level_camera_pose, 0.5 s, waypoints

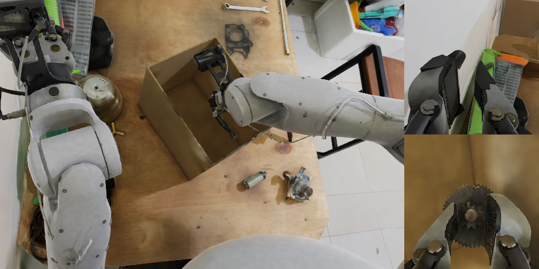R 253 695 358, 2 89 45, 86 -25 45, 22. L -144 429 324, -40 0 92, 92 0 40, 8. Camera 848, 27 91 32, 96 -28 0
R563674340502589545586475545022 L464607331460500592592500540008

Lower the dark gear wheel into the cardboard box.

R563691338503589545584474547000 L464607331460500592592500540007
